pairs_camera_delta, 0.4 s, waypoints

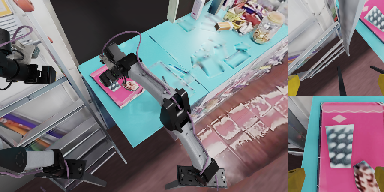R -154 -102 857, -41 7 91, 72 -60 36, 86. L -391 -72 641, 1 5 100, 100 3 -1, 94. Camera 827, 2 -50 -86

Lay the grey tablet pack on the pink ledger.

done
